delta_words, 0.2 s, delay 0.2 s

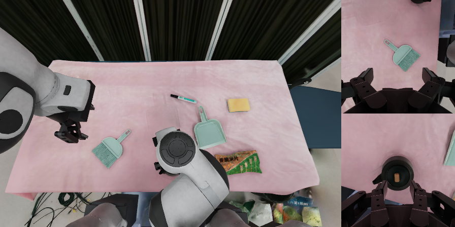R 13 623 49, 0 100 0, 94 0 33, 41. L -251 447 151, 2 100 -1, -2 -1 -100, 85. Camera 757, 0 93 37, 100 0 0

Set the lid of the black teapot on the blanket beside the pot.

R right 2 down 13 ccw 3 close 1
